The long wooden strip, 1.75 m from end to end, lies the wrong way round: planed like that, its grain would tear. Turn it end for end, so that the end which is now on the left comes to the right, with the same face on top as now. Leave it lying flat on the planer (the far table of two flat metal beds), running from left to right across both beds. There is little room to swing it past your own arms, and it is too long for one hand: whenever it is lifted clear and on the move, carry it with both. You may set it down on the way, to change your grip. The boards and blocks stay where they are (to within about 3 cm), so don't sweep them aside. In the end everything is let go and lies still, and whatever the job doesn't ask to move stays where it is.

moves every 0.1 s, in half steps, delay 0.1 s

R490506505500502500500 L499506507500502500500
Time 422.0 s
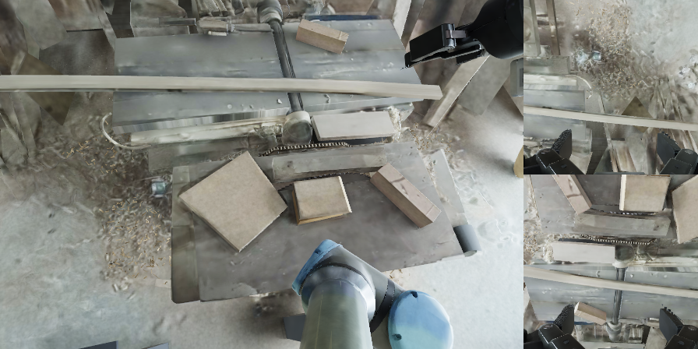C564 R575584343490589545402500480088 L395583310491587548402501479088

R482512511500504500500 L496512513500504500500
R474518514499506501500 L495516520500506500500
R475518515499506501500 L495518520
R475518515499506501500 L495518520500506500500
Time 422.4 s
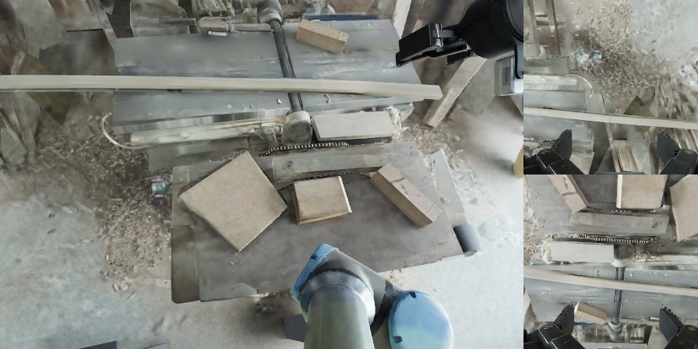C564 R571586345491589545401499483088 L394585313492587548402501482088

R475516515 L495518520500506500500
R474516514499506501500 L494518521500508500500
R475516512 L495516520
R476518514499508501500 L494518519500506500500
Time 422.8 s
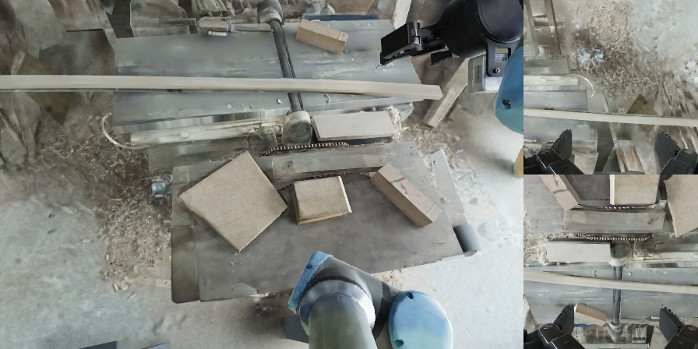C564 R567589348492589545401498487088 L393589316494587548401501486088

R476518514497506500500 L496516519500506500500
R475518515497508500500 L495518520500508500500
R474518514497506500500 L495518520500508500500
R475518515499508501500 L494518519500508500500
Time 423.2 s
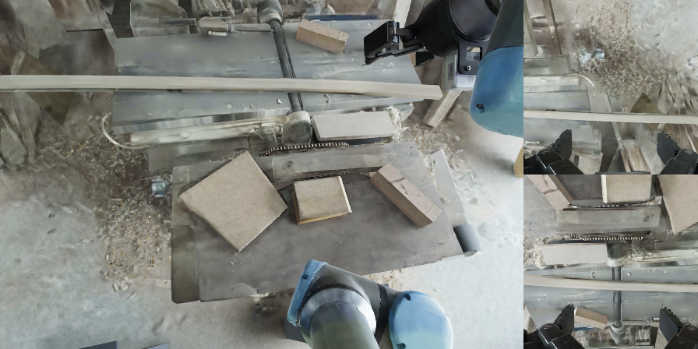C564 R563592350494589545400498491088 L392591320496587549401501490088

R474518514499508501500 L495518520500508500500
R475518515499508501500 L495518520500506500500
R478514512499506501500 L495516517500506500500
R478516512499506501500 L495516517500506500500
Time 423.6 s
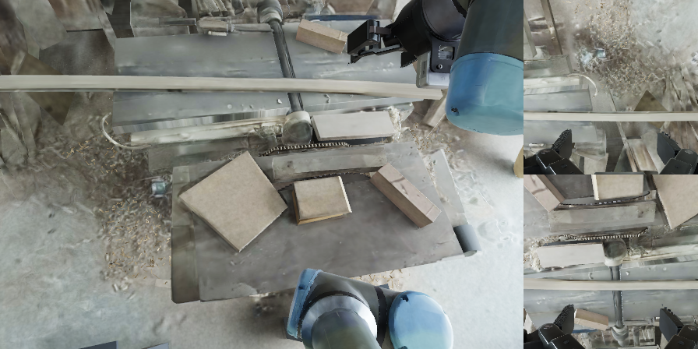C564 R558595353496590544400497495088 L391594323498587549400501494088

R478516512499508501500 L495516517500508500500
R474518514499510501500 L495518520500508500500
R475518515499510501500 L495518520500510500500
R474518514499508501500 L495518520500510500500
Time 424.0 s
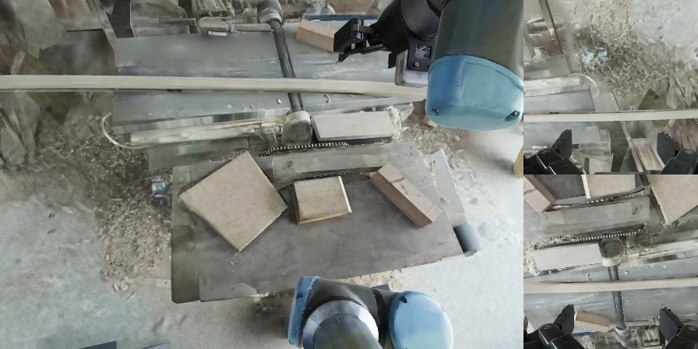C564 R554598355497590544400496501088 L390597326500587549400501499088

R474518514497508500500 L495518520500510500500
R474518514497508500500 L495516520500508500500
R476516514499508501500 L495516517500508500500
R478514515499508501500 L495516517500508500500
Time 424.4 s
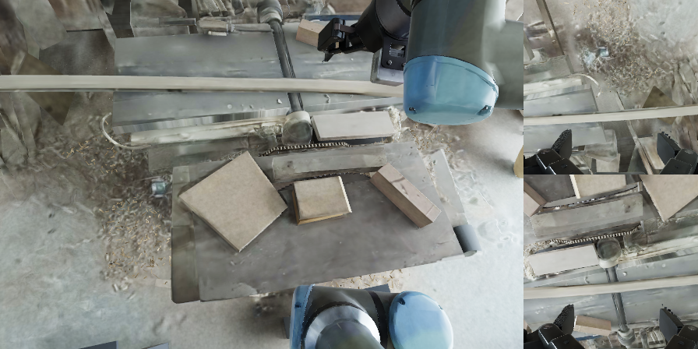C564 R549601357499591542400496506088 L389600330503587549400501505088

R476514514499510501500 L494516519500508500500
R474518514499510501500 L495516520500510500500
R474516514500510500500 L495516520500510500500
R475516515499510501500 L495514520500510500500
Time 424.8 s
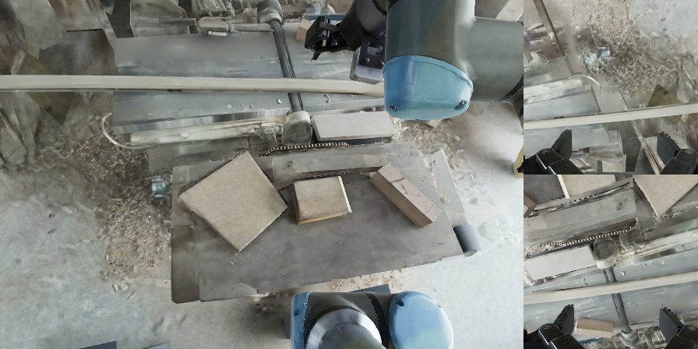C564 R545604360501591542401495512088 L388603333506587548401501510088

R475516515497510500500 L494516521500510500500
R475514515499510501500 L494514521500510500500
R475516515499510501500 L495514520501510499500
R475516515499510501500 L495514520501510499500
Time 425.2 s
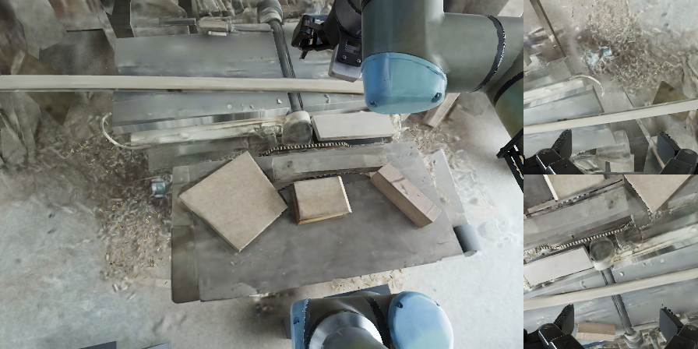C564 R541607362503591541402495518088 L388606336509587548401501516088

R475514515499510501500 L495514520501510501500
R474514514499510501500 L495514520501510501500
R475516515499512501500 L495514520500510500500
R475516515499512501500 L494516521501512499500
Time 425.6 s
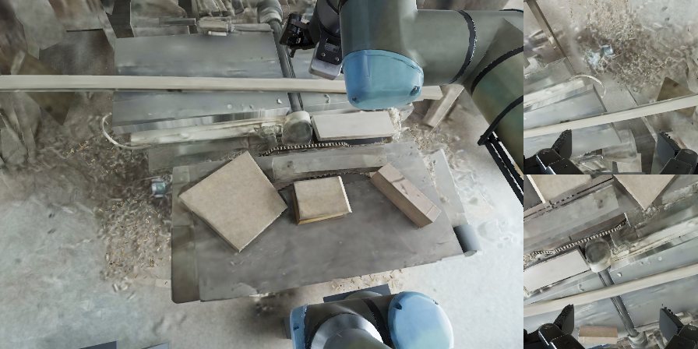C564 R536610365504592539403494525088 L387609339512587548403501522088

R475516515499510501500 L495516523500512500500
R474514514499510501500 L495516520501512501500
R478514512499508501500 L496512519500508500500
R478514512499510501500 L495512517500508500500
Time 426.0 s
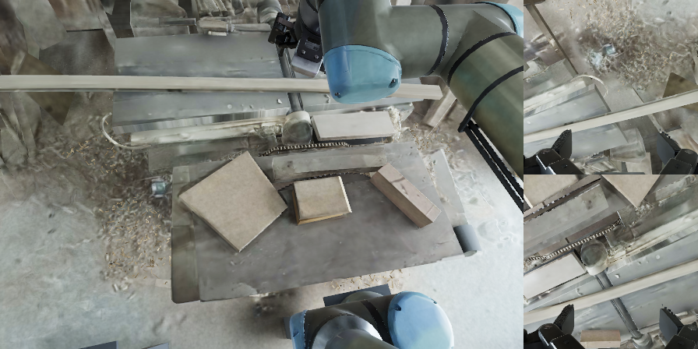C564 R532613367506592538405494531088 L386612343515587547404501529088

R478514515499510501500 L495512520500510500500
R474514516499512501500 L495516520500512500500
R475516515499512501500 L495516520501512499500
R474516514499512501500 L495516520501510499500
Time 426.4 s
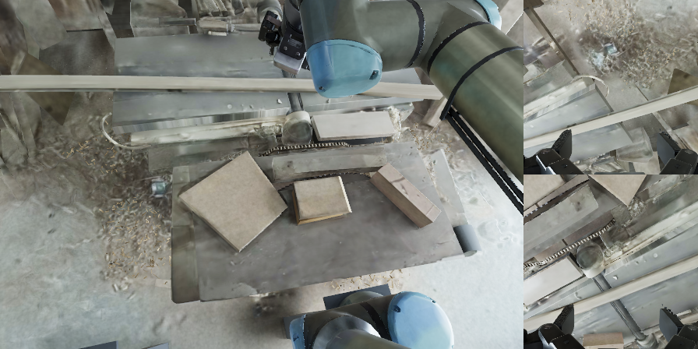C564 R528616369508593536407493537088 L385615346518587545406501535088

R474516514499512501500 L494514521501512501500
R475516515499512501500 L494516521501512501500
R478514512497510500500 L495514517500510500500
R478514512497510500500 L495514517500510500500
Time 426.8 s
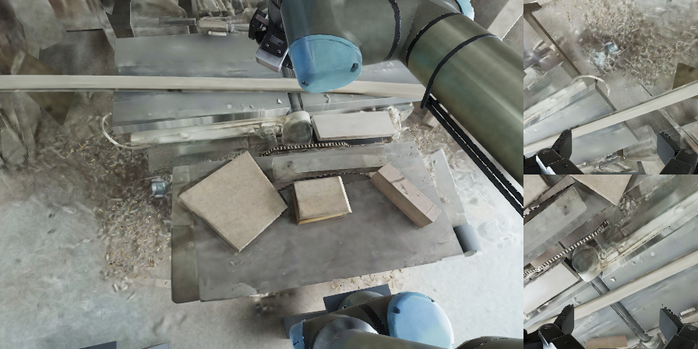C564 R523619372510593535411493544088 L384618349521587544409501542088

R476514514499510501500 L495512517500510500500
R475518515499512501500 L495516520500512500500
R475518515499512501500 L495518520500512500500
R474516514499512501500 L495518520500512500500
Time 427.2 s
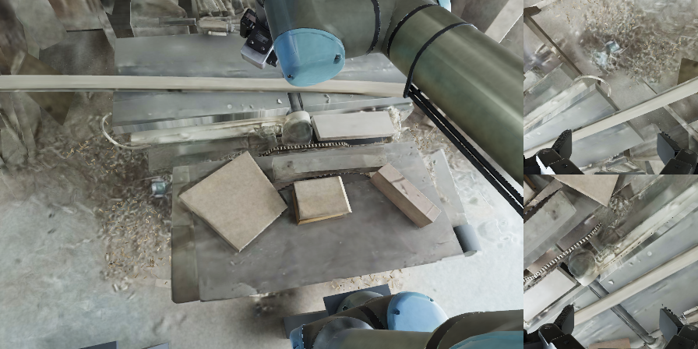C564 R519621374512594533414493550088 L383620353524587543412501548088

R474516514497512503500 L494516519500512500500
R474516514497512503500 L494516519500512500500
R482514511497508500500 L496512516500508500500
R482514511499508501500 L496514516500508500500
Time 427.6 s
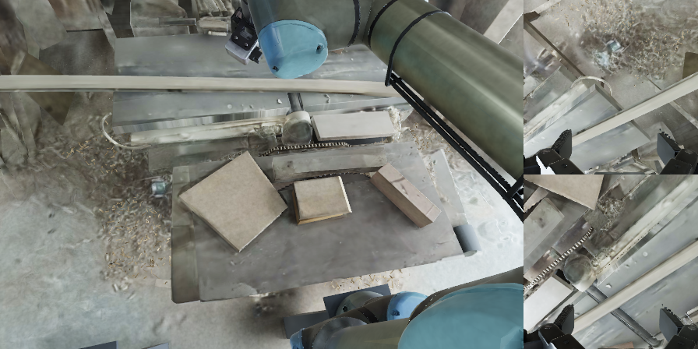C564 R515624377512594531418492556088 L382623356527587541416501554088

R479514511499508501500 L495512517501510499500
R474516514499512501500 L494516521500512500500
R474518514497512500500 L495516520500512500500
R475518515497512500500 L496518519500512500500
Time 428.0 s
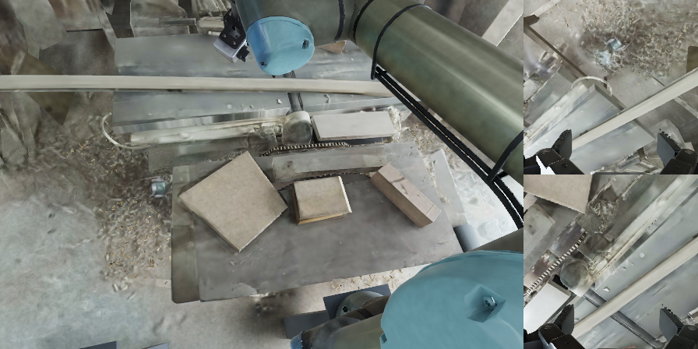C564 R511627379514595529421493561088 L381626359529587539419501559088

R474518514499512501500 L496518519501512499500
R474516514499512501500 L494518519500512500500
R481512509499508501500 L495512514500508500500
R482512511499508501500 L495512514500510500500
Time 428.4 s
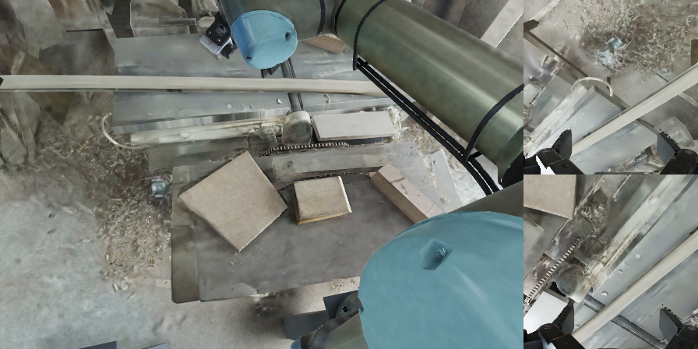C564 R507630381515595527426493567088 L381629362532587537424501564088

R479514511499510501500 L496514516500510500500
R474518514499512501500 L495518520500512500500
R474518514497512500500 L495518520500512500500
R475518512496512502500 L495518520500512500500
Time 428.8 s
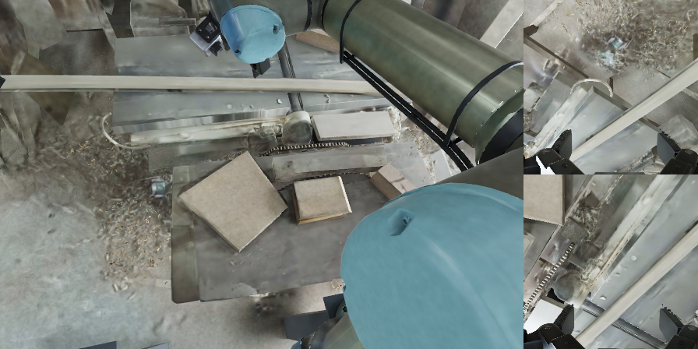C564 R503633383516595525430493571088 L380632365535587535428501569088

R475518515497512503500 L495518520500512500500
R475518515497512503500 L494518519500512500500
R478516512499508501500 L493514516500510500500
R476514511499510501500 L493514516500510500500
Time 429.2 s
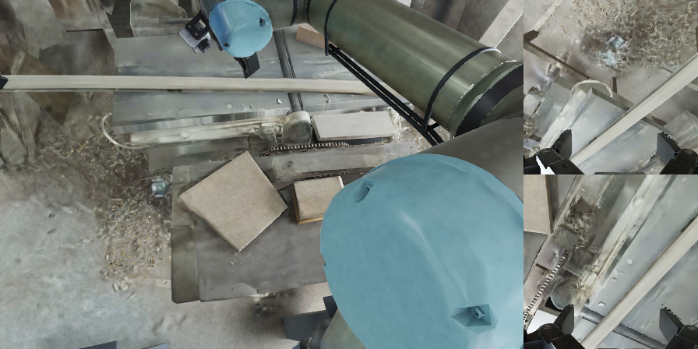C564 R499636386516596522436493577088 L379635368537587532433501574088

R478516509499510501500 L496514516500510500500
R474518514499512501500 L495518520501510499500
R475520512497510500500 L495518520500510500500
R474518514497510500500 L495518520500512500500
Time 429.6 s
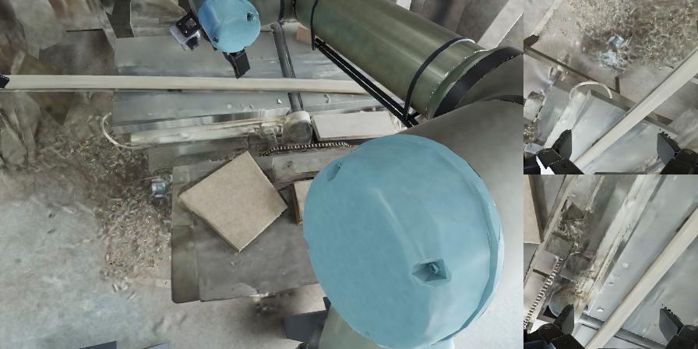C564 R495639388517596520441493580088 L378638371539587530438501578088

R475518512499512501500 L495518520500512500500
R475518515499512501500 L495518520500512500500
R478516512499510501500 L493516516500510500500
R478516512497508500500 L495516514500510500500
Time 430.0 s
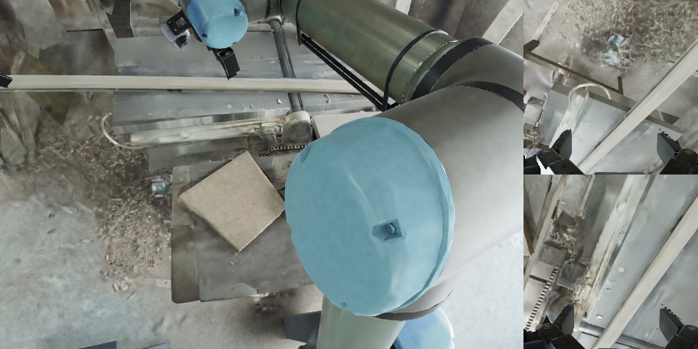C564 R490642390518597518447494584088 L377641374541587527444501583088

R476518511499510501500 L495518517501510499500
R474520514499510501500 L495518520501510499500
R474518514497510503500 L495518520500512500500
R475518512497510503500 L495518517500510500500
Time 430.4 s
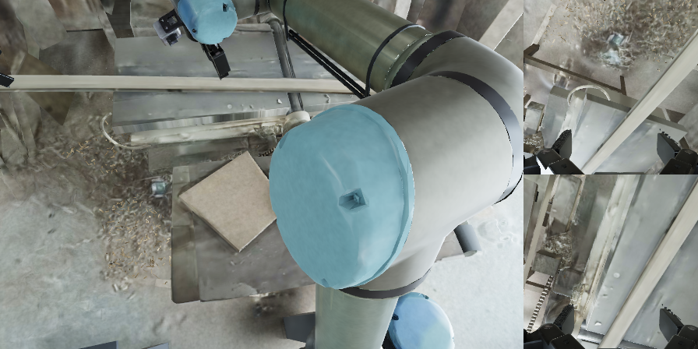C564 R486645392518597516452494587088 L376644377543587525449501586088

R473518511497512503500 L494518519500512500500
R472520512499512501500 L495520520500510500500
R474518514497510500500 L494518519500510500500
R475520512497508500500 L495520517500510500500
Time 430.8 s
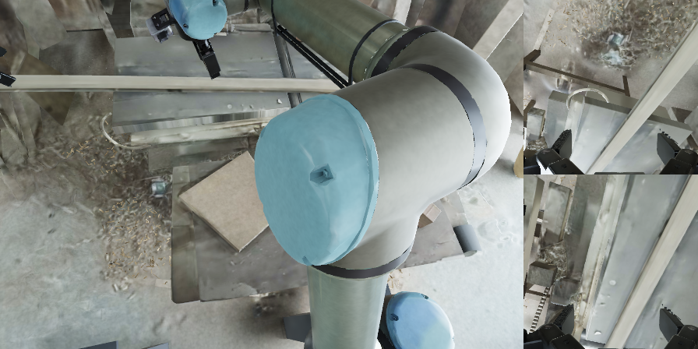C564 R482648395518597514458495591088 L375647381545587522455501589088

R475520512499508501500 L495518517500510500500
R475520512499510501500 L495518520500510500500
R475520512499510501500 L495518520500510500500
R475518512497510500500 L495520520500510500500
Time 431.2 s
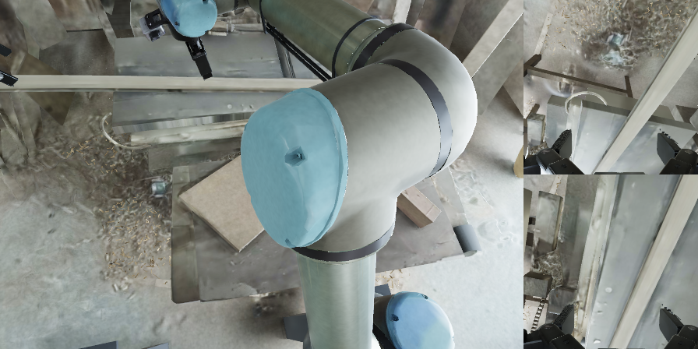C564 R478651397518598511464496593088 L374650384546587519460501592088

R475520512499510501500 L496520519500510500500
R474520514499510501500 L496520519500510500500
R475520512499508501500 L496518519500510500500
R475520512497508500500 L496520519500510500500
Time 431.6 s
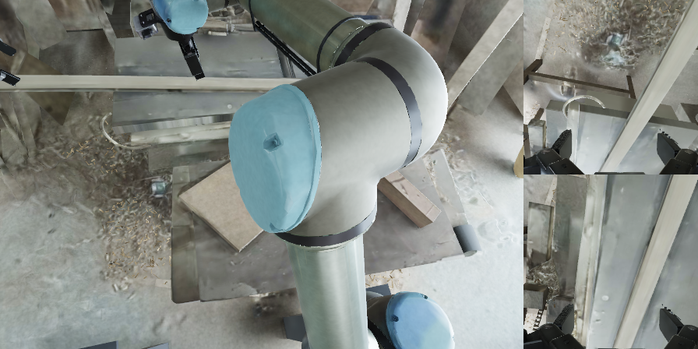C564 R473654399518598510469496595088 L373653387547587516466501594088

R475520512499508501500 L495520517500510500500
R475520512499510501500 L496520519500510500500
R475520512499508501500 L495520520500510500500
R475520512497508500500 L495520520500508500500
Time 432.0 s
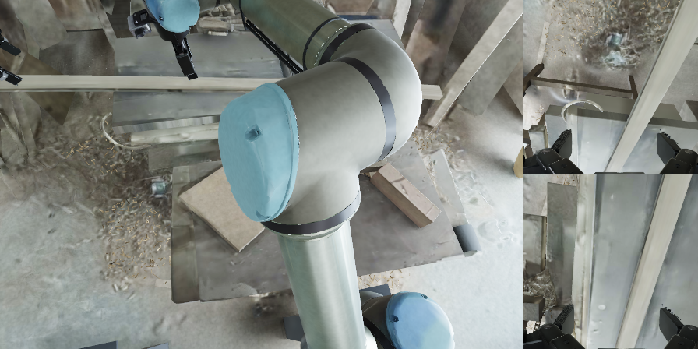C564 R469658402518598508475497597088 L372657390548587514472501596088

R475522512499508501500 L494522519500508500500
R475520512499508501500 L495520517500508500500
R475520512499508501500 L495520517500510500500
R475520512497508500500 L496520519500510500500
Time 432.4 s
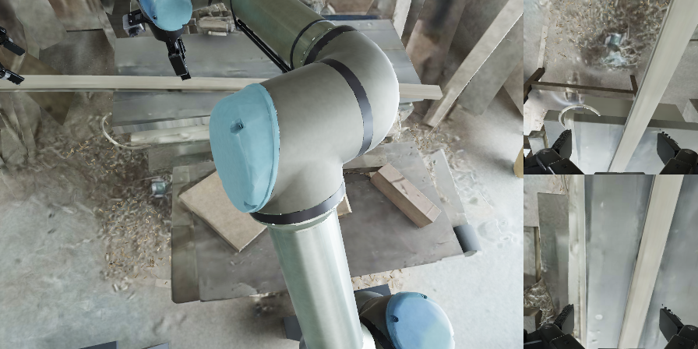C564 R465661404517598506479498598088 L371660393548587511477501597088

R475522512499508501500 L496522519500508500500
R475522512499506501500 L496522519500508500500
R475522512499506501500 L495522517500508500500
R475522512497506500500 L496522519500508500500
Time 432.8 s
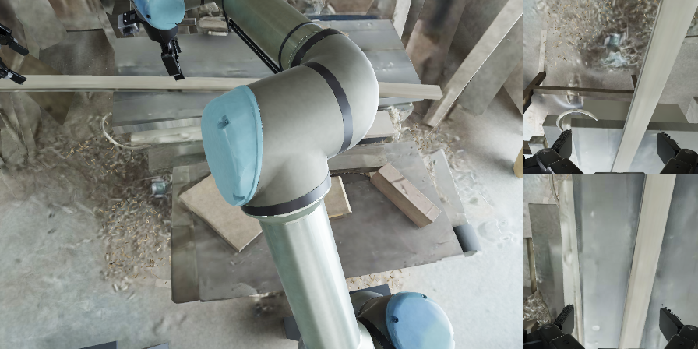C564 R461664406517598504483498599088 L370663396549587509482501598088

R476522511499508501500 L496522519500506500500
R475522509499506501500 L496522519500508500500
R476520511499506501500 L495520517500508500500
R475522512497506500500 L496522516500508500500
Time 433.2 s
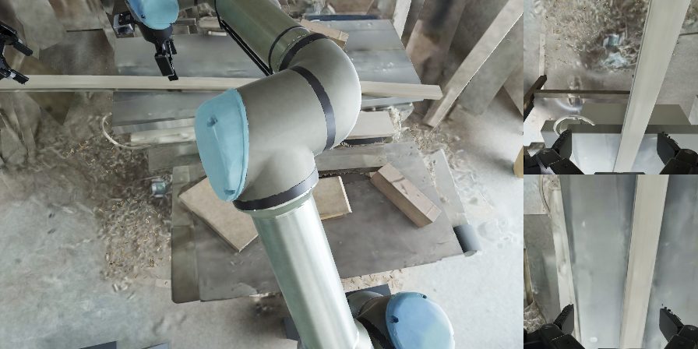C564 R456668409517599503487499599088 L370667399549587506486501599088

R476522511 L496522516
R476524511500504500500 L498524517500506500500
R476524511500504500500 L496522519500506500500
R476524511 L496524519500508500500
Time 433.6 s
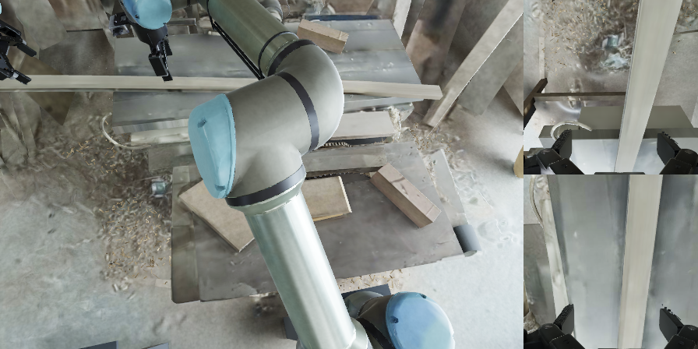C564 R452672411517599502491500600088 L369671402550587505490500599088

R476524511499504501500 L495524517500506500500
R478524509 L496526516
R479526511 L496526516
R479526511 L496526516
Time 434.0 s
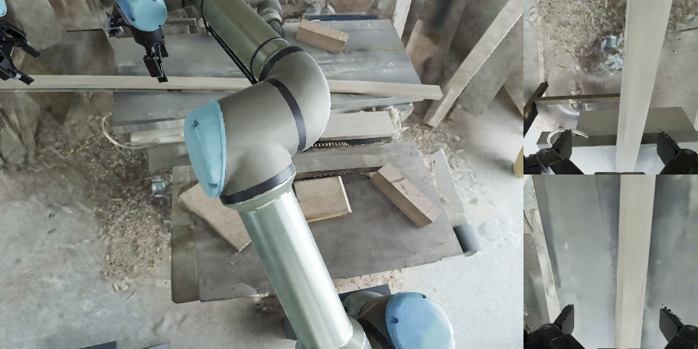C564 R449676413516599501492500600088 L368675405550587503492501600088

R481524509 L496524516
R482522508 L498522514
R483520506 L498520511
R485520508 L498518511
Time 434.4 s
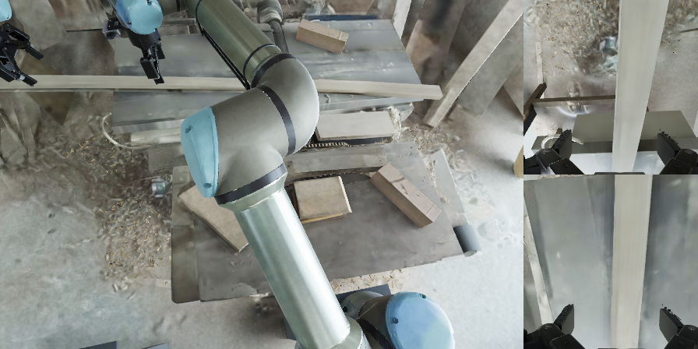C564 R445679415516599501492500600088 L367679407550587503492501600088

R486518506 L498516511
R487516505 L498514511
R489514503 L497514509
R490512502 L499514507
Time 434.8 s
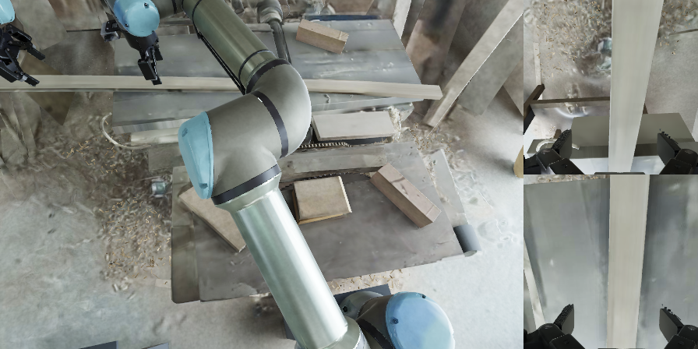C564 R443682416516599501492500600088 L367681409550587504492500600088

R493512502 L500512506
R493510502 L500510506
R494512500 L500510503
R494512500 L499510504
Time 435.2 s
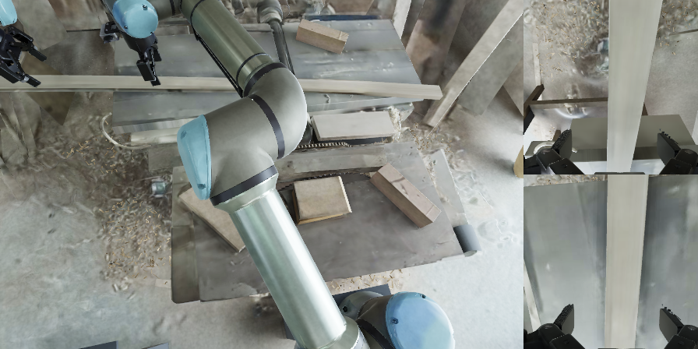C564 R442684416516599501492500600088 L367683410550587503492501600088

R496512499 L500510503
R496510502 L500510503
R497508500 L500510503
R496510502 L500510503
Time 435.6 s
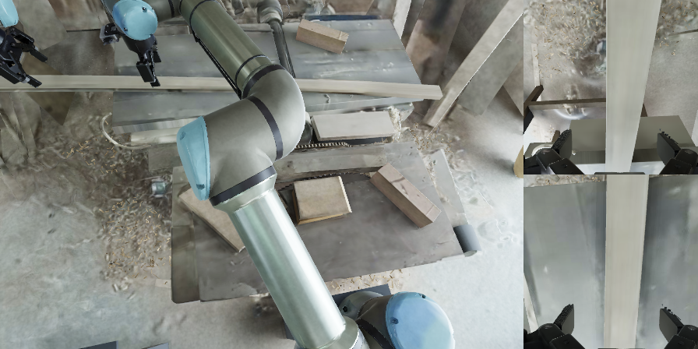C564 R442685417516599501492500600088 L366684410550587504492500600088

R497508500 L500508503
R496508499 L500506503
R496506499 L501508501
R496508499 L500508503
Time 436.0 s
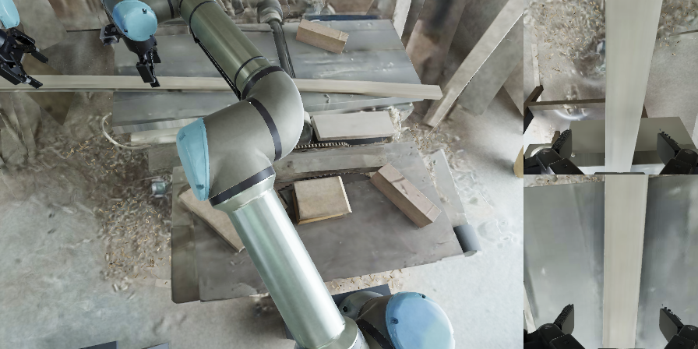C564 R441686417516599501492500600088 L366685410550587503492500600088

R497510500 L500508503
R497508500 L500508503
R497508500 L500508503
R497508500 L500508503
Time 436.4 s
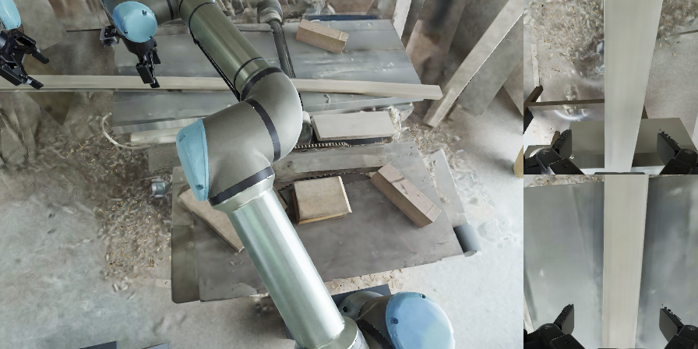C564 R441687417516599501492500600088 L366686411550587503492501600088

R499508499 L500508503
R497508500 L500506503
R497506500 L501504501
R497504497
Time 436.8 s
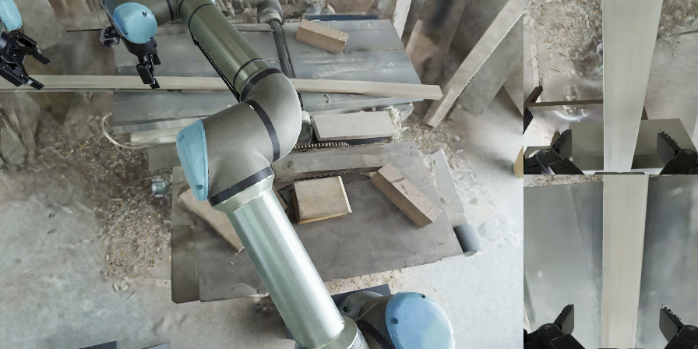C564 R441688417516599501492500600088 L366687411550587503492501600088

R497502497
hold
R499496501
hold
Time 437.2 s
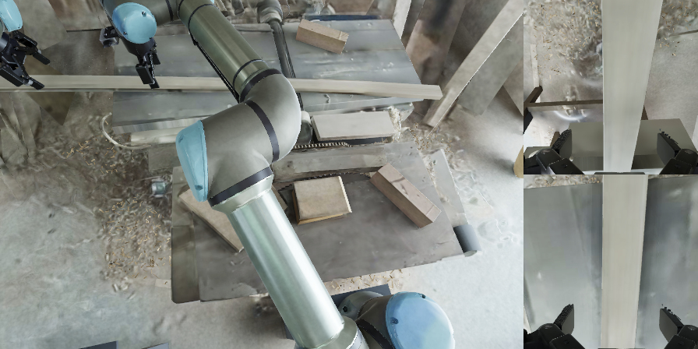C564 R441688417516599501492500600088 L366687411550587503492500600088

hold
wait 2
R504504504 L502506504
R510510507 L503512508
R514514508 L503516511
